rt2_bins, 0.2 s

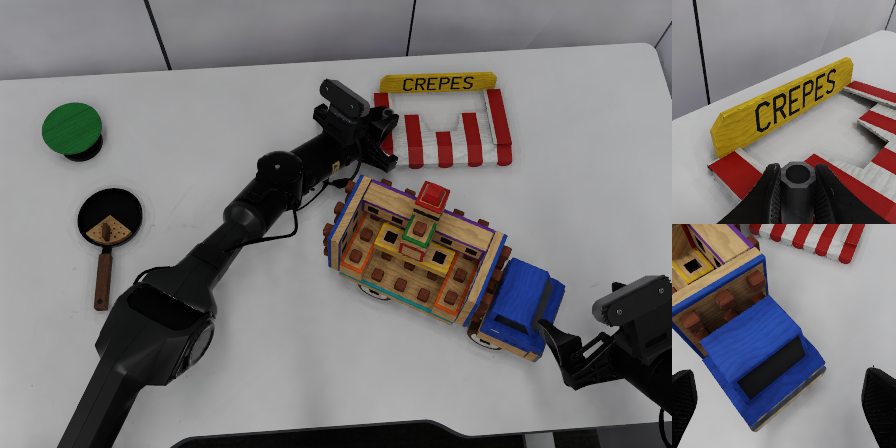R 226 -293 207, 69 28 -67, 38 -93 0, 86. L 582 -120 48, 62 -71 -34, -72 -68 10, 17. Camera 24 -13 940, 40 -2 -92, -6 -100 0

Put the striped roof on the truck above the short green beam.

0 128 128 128 128 128 128 31 128 128 145 126 127 127 255
